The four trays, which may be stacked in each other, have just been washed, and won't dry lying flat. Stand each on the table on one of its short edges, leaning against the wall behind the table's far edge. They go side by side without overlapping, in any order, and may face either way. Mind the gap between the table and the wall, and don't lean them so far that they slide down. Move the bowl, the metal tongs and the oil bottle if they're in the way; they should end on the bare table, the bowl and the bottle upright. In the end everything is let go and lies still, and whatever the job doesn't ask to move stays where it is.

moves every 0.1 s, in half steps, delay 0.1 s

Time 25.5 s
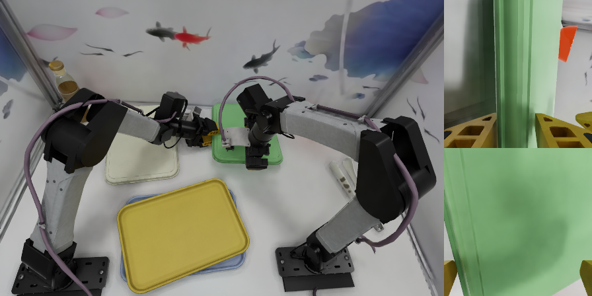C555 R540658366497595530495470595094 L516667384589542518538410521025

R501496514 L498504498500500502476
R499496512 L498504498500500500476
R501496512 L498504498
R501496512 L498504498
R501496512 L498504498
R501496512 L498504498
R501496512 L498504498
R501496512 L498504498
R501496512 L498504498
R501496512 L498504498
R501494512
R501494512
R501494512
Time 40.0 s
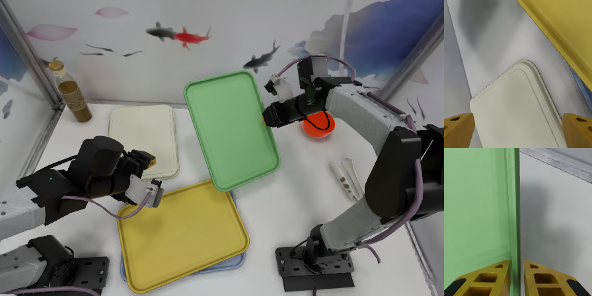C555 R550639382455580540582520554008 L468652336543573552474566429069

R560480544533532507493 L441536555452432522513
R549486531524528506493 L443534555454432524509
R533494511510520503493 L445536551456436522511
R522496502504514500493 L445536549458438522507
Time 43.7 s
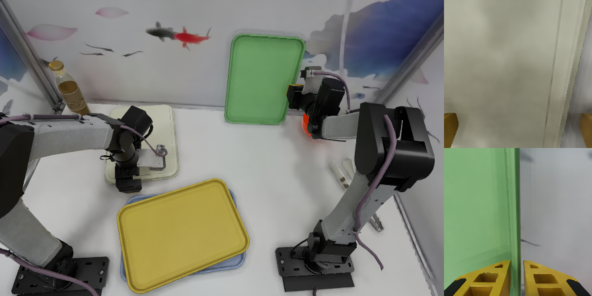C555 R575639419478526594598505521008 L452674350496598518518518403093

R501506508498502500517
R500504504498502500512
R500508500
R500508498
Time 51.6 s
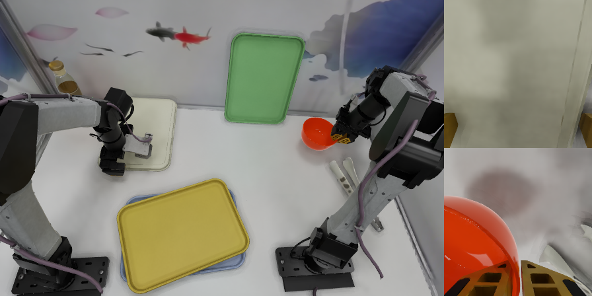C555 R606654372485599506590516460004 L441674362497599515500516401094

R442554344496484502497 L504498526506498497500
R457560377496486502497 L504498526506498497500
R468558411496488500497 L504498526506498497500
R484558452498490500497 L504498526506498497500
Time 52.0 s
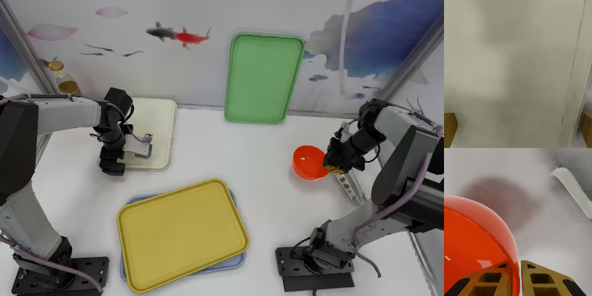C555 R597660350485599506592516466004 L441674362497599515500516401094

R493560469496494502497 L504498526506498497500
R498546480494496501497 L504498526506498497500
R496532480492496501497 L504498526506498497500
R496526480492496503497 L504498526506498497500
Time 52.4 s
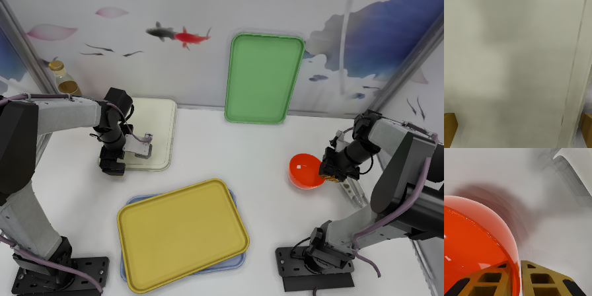C555 R596665348485599507593516468004 L441674362497599515500516401094

R498526480492496503497 L504498526506498497500
R498526480492496503530 L504498526506498497500
R496526480492498503530 L504498526506498497500
R498522484494498501518 L504498526506498497500
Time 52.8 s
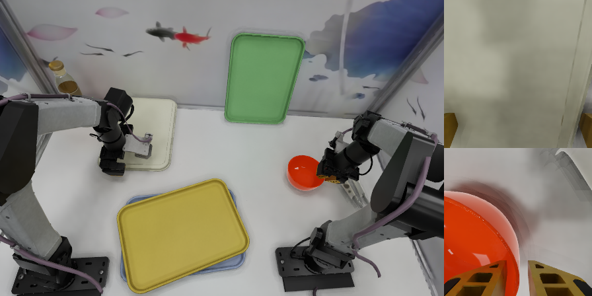C555 R595666347485599506594516469024 L441674362497599515500516401094

R501514490 L504498526506498497500
R502506496 L504498526506498497500
R502502498 L504500526504498496500
R504468498 L504500518506498497500
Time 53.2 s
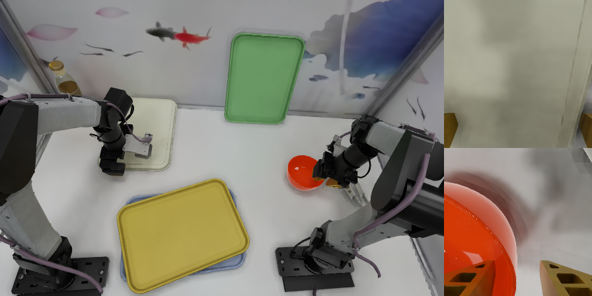C555 R595668345484599504594517469033 L441674362497599515500515401094

R508432497 L505500513506498497500
R467426527505500509500 L506500503504498496500
R429432568517500514500 L506500497504498496500
R377456587516502524500 L507504491504498496500
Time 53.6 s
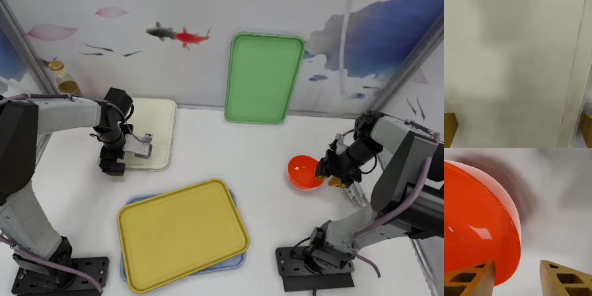C555 R593662344481598500593518469033 L441674362497599516500516401094

R345472588511506533500 L507504487504498496500
R333484589506510539500 L505506488
R331486589504512543500 L503510488
R327484586502514542505 L503510488
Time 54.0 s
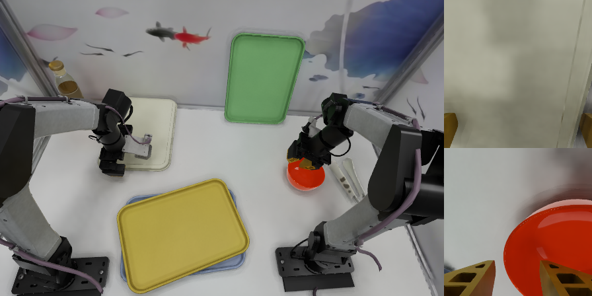C555 R570661358467594505591533475033 L441674362498598519500519402094

R326482582502512544505 L503510488
R320482571500512546500 L505512488
R319482563497510548500 L505512488
R317482549495508550500 L505510492
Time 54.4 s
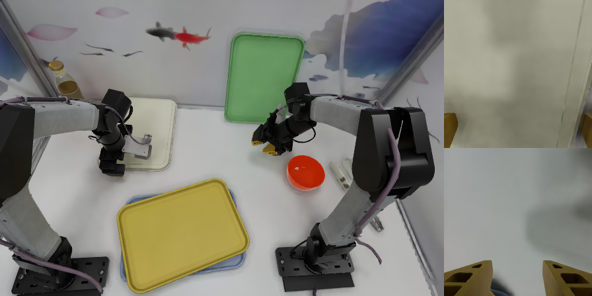C555 R543662372449585511582552477037 L441674362498598519500519402094

R313482541493508552500 L502510498
R311484524493506554500 L504508502
R310484514491504555500 L505508507
R315488503487502553500 L505508513
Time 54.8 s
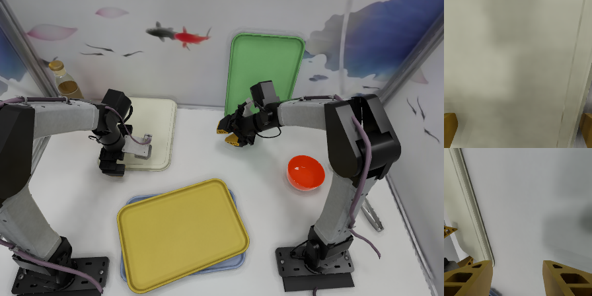C555 R513662381428568517565574483037 L441674362498598519500519402094

R324498495481502550500 L506506517
R356498494480502540500 L506506521
R386494495481502532500 L506504525
R432486500484502521500 L506504525
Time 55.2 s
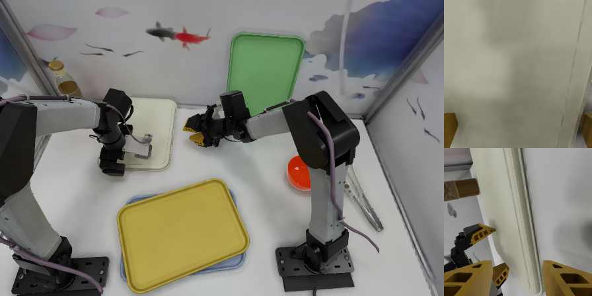C555 R487664382414547516545588483037 L441674362498599517500517401094

R460482502489502511500 L506504525
R476480502493502505500 L506504525
R476478502497500506500 L506504525
R478480502 L506504525
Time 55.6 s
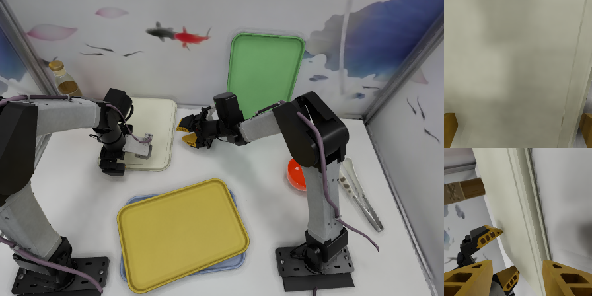C555 R484664382412544516541589478037 L441674362497599517500517401094

R478480502 L506504525
R482484500 L506504525
R488492499 L506504525
R494498497 L506504525
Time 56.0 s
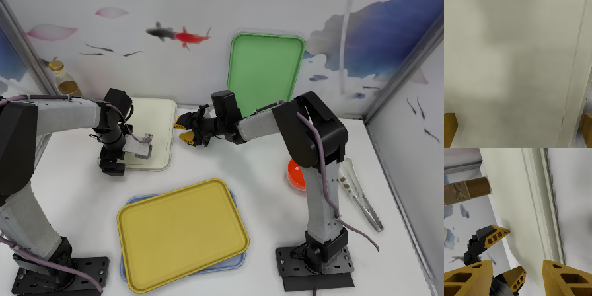C555 R481662382411543515539589478037 L441674362497599517500517401094

L506504525
L506504525
L506504525
L506504525
L506504525
L506504525
L504500524504498496500
L502498526504498496500
L502494526506498497500
L499490528506498497500
L497488528508498497500
L497486528508498497500
L497482528510498497500
L497480528512498497500
L497476528512498497500
L497474528514498497500
L497472528514498497500
L497468528516498498500
L497464528518498496500
L497462528518498496500
L497458528520498496500
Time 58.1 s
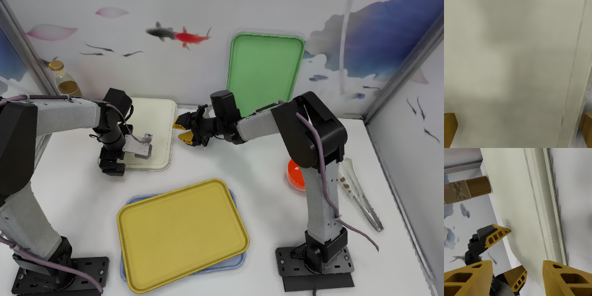C555 R481662382411542515539589477037 L441674362498599517500517401094

L499454528520498498500
L499452528520498498500
L499450528520498496500
L499448528522498496500
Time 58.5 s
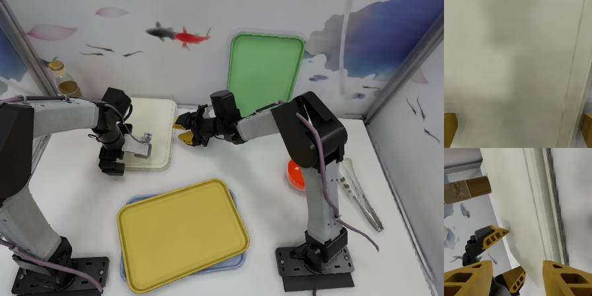C555 R481662382411542515539589477037 L441672362498598518500518402094

L499448528522498496500
L499448528522498498500
L499450528522498498500
L499450528522498498500
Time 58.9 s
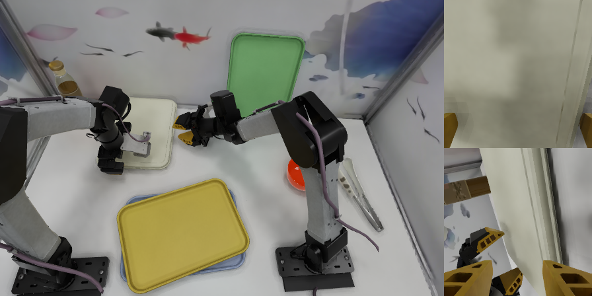C555 R481662382411542515539589477037 L441670362499598521500521402094

L499448528522498498500
L499448528522498498500
L499448530522498500500
L499448530522498500500
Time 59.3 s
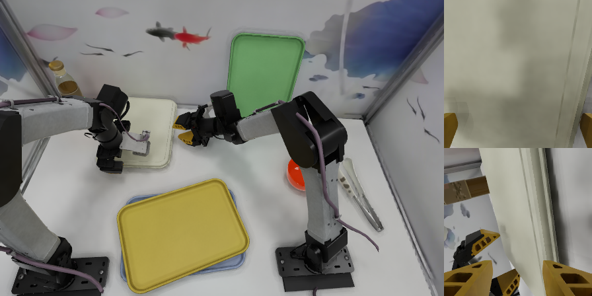C555 R481662382411542515539589477037 L441668362499597523500523403094

L499448530524498500500
L499448530524498500500
L499446528524498500500
L499448528524498500500
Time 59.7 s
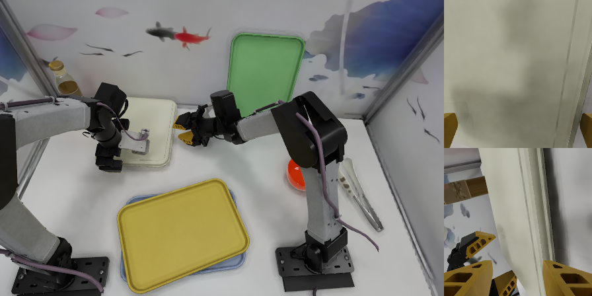C555 R481662382411542515539589477037 L441666362500597525501525403094

L499448528524498500500
L499448528524498502500
L499450528522498502500
L497450528522498502500
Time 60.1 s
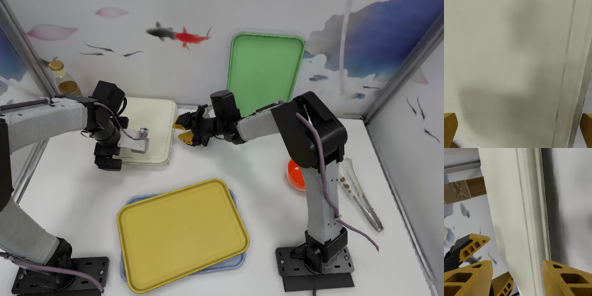C555 R481662382411542515539589477037 L441664363500596528500528404094

L497448530524498502500
L497448528524498502500
L497448528524498502500
L497448528524498502500
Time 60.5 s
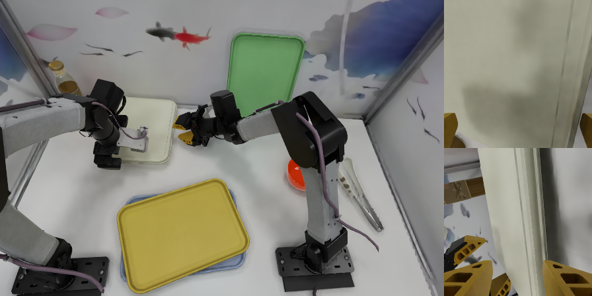C555 R481662382411542515539589477037 L441662363500595530500530405094

L497448528524498502500
L497454528522498502500
L495458528520498502500
L495462528518496502500
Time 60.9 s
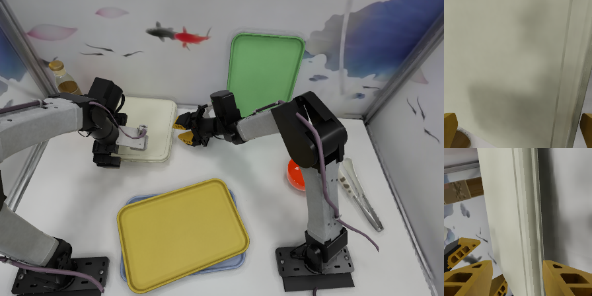C555 R481662382411542515539589477037 L441660363501595532500532405094

L495462528518498502500
L495462528518498502500
L495462528518498502500
L496464526518496502500
L496468526516496503500
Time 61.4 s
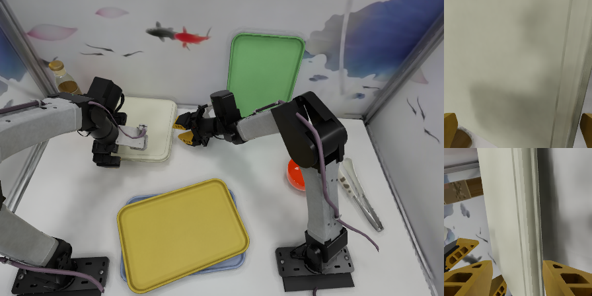C555 R481662382411542515539589477037 L441659363501594533500533406094

L496468526516496503500
L496470526516498503500
L496470526516496502500
L496470526516496502500
L496470526516498502500
L496470526516498502500
L496470526516496502500
L496470526516496502500
L496470526516498502500
R494516499508500501500 L496470526516498502500
R490532497514498503500 L496470526516498502500
R486542495508498499500 L496470526516496502500
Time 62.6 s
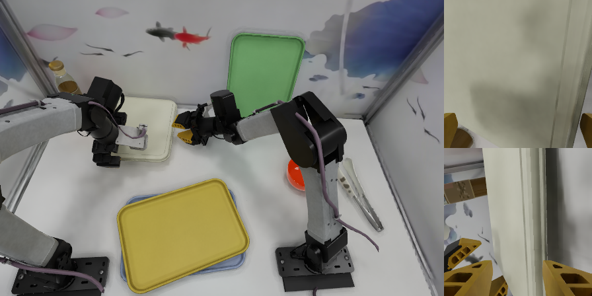C555 R479661383409539517536591482037 L441659363501594533500533406094

R487550491499500494500 L496470526516496502500
R484540497497502494500 L496470526516496502500
R480524504 L496470526516498502500
R477512514 L496470526516498502500
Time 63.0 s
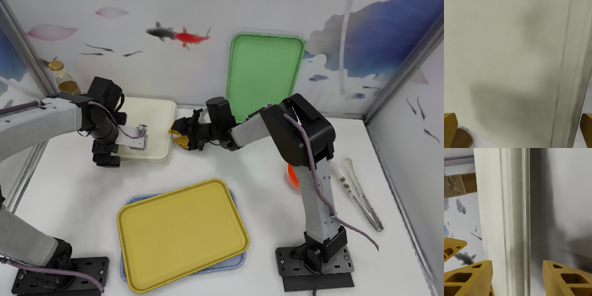C555 R477667381410540514538591483037 L441659363501594533500533406094

R474506518502506500500 L496470526516498502500
R483508514502506498500 L496470526516496502500
R493508511500506498500 L496470526516496502500
R499506510498506498500 L496470526516496502500
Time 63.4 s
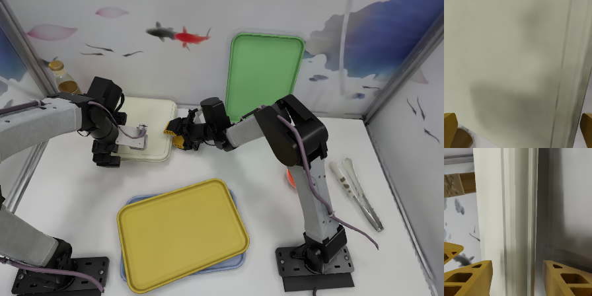C555 R473668382409539515537592485037 L441659363501594533500533406094

R499506510498506498500 L496470526516498502500
R499508510498506498500 L496470526516496502500
R499506510498506498500 L496470526516496502500
R501506506496506498463 L496470526516498502500
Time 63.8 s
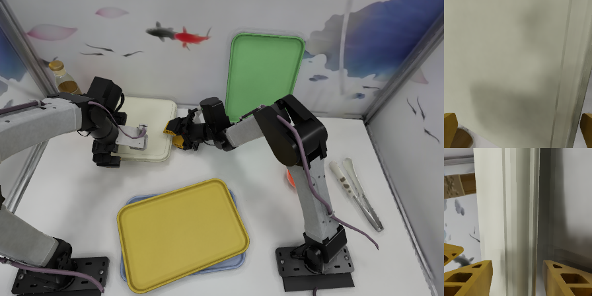C555 R473668382409539516537592486037 L441659363501594533500533406094

R502506504496504498463 L496470526516498502500
R502504500498502500477 L496472524514498501500
R502504500498502500477 L498472524514498501500
R502504500498500500477 L498472524514498501500
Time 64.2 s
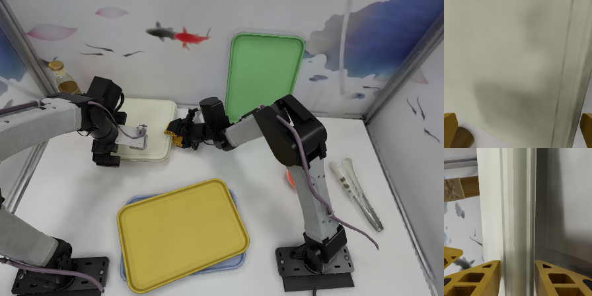C555 R473668383410540517537591484024 L441658363500594534500534406094

R502506500 L498472524514498501500
R502504500 L498472524514498501500
R502504500 L498472524514498501500
R502504500 L498472524514498501500
R502504500 L498472524514498501500
R502504500 L498472524514498501500
R502504500 L498472524514498501500
R502504500 L498472524514498501500
R502504500 L498472524514498501500
R502504500 L498472524514498501500
R502504500 L498472524514498501500
R500504500 L498472524514498501500
R500504500 L498472524514498501500
L499472506514498501500
L499472490514498501500
L498474474514498501500
R502504498 L498482458508496501500
R502504498 L476482435
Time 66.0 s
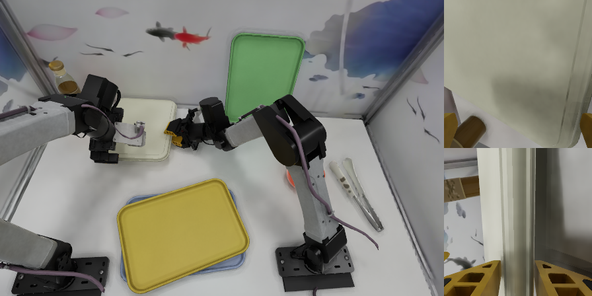C555 R472668383409539516537592484024 L440653364499590543500543410094

R502504498 L456468434492498499500
R502504498 L439452440489492491495
R502504498 L432448449485486485495
R502484496506500505490 L453458467482482474489
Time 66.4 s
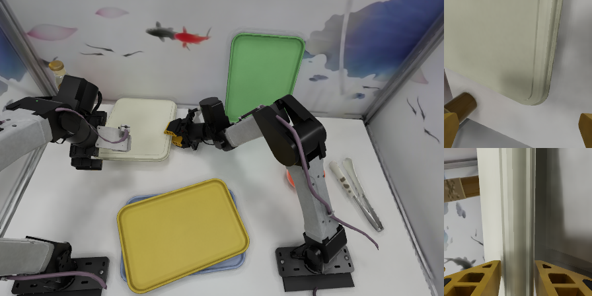C555 R472668383409539516537592484024 L431647354495592539505540408091

R501466494511498509490 L473464485485480466492
R503450490515496515490 L485474491484476460488
R501434488516496518490 L487484493478474458492
R501420488516494522490 L489488493476470456488
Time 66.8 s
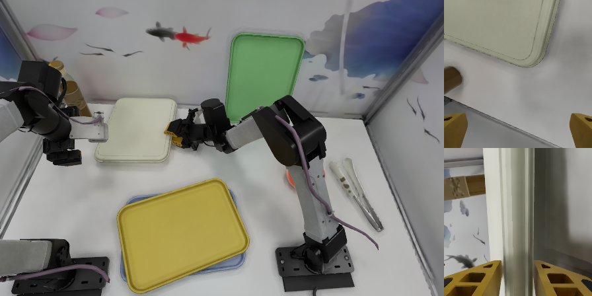C555 R473667383408536518534593488022 L422641351501595532522531408077

R499406486518494524490 L491486493476468456492
R498394484518492526490 L491484493478468456488
R498386482518492526482 L488482495478466456492
R500384480518492526483 L488482497480466456489
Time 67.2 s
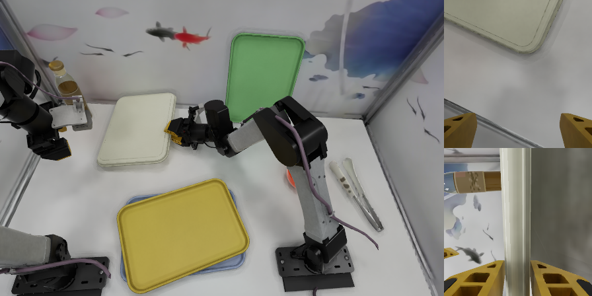C555 R473663382406528519527596495018 L417638349510597522540516410063

R502384478520492524485 L488482497480466456492
R507374471539490518485 L488482497480464456488
R510360463555490511485 L488480499480464456492
R514350457572488507490 L492482501482468460491
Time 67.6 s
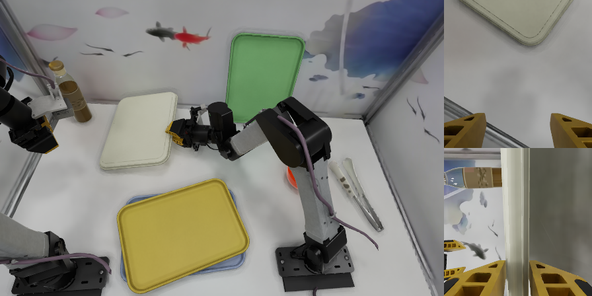C555 R474660379405524519524597498016 L411635348523596514557499418048

R514352455582488502490 L496484504485472464495
R513364451587488498490 L506490505490480473500
R513374449589490496490 L514494503494488479500
R515378449589490494490 L518496502496492482500
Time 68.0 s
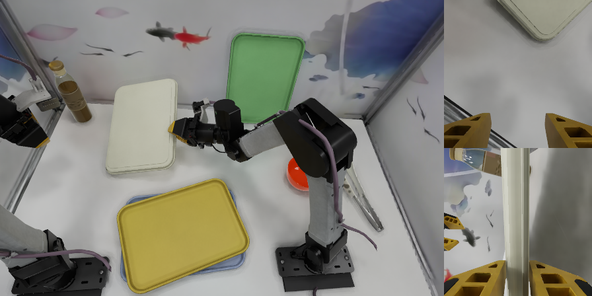C555 R478650373405524522530591528016 L406633348532594511568485428040

R519378452589492494490 L518496502496494484500
R521380452589492494490 L516498500496494484500
R523390452587492492490 L516498500497494486500
R523396452587494490490 L512498501499496488500
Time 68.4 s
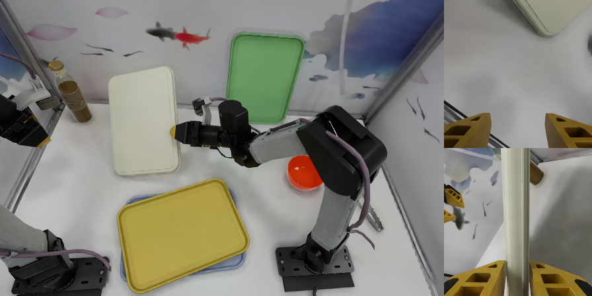C555 R481641365406524525535574557016 L407633348535593510568482429040

R524402454587494490490 L510498501499498492500
R526408454586496488490 L506500501
R528412454586496488490
R528414454586498488490
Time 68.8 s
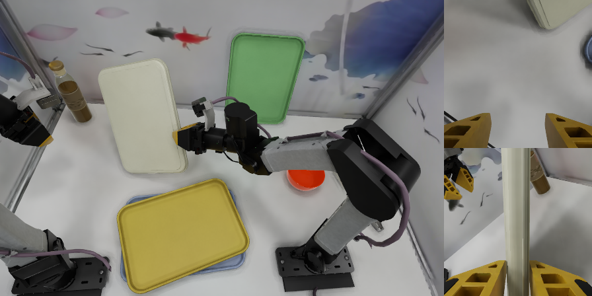C555 R484634358407524529537547580016 L409633348539591510568478430040

R530414457584498488490
R530422459584494488490
R530430463582492488490
R527444464582488488490
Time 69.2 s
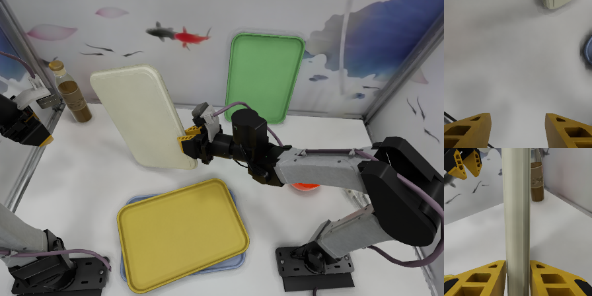C555 R489630352409524534538513592016 L409633348540591510568478430040

R526454462580484487490
R524460462578482485490
R523468464576480485490
R523472464576480485490
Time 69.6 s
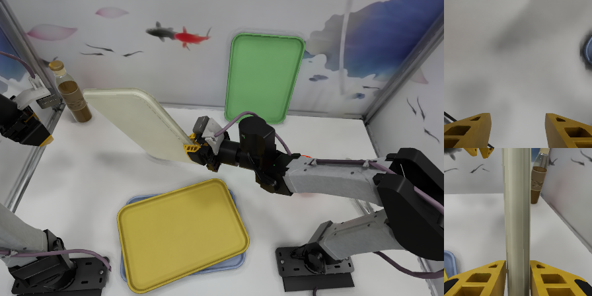C555 R492631348410525535531483593016 L409633348540591510568478430040

R526474462576478485490
R526476462576478483490
R524474462574478485490
R523472464574478485490
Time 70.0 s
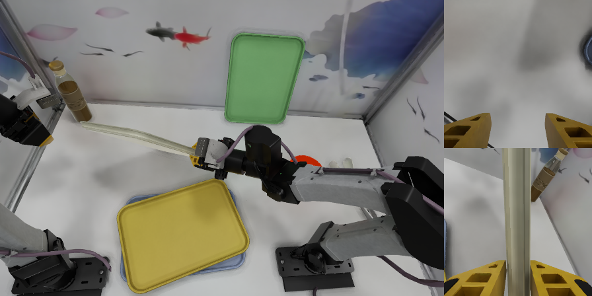C555 R497636344410528534516448584016 L409633348540591510568478430040

R521470464576478487490
R520466464576476487490
R518466463576476487490
R518466463576476487490 L526500504498496498500
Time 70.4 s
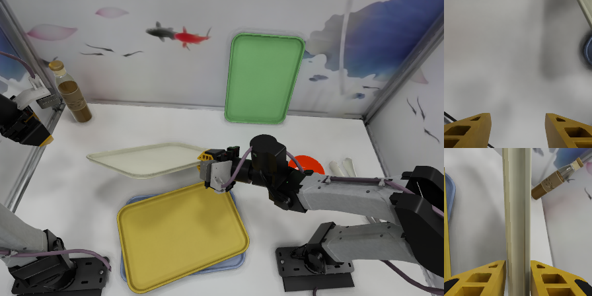C555 R501640340411531533500427569016 L409633348540591510568478430040

R518468463576476487490 L553500511494494495500
R517470465576476487490 L575500515493490491500
R517470467575476489490 L587500516493486489500
R513468471567478492490 L591500515491482487500
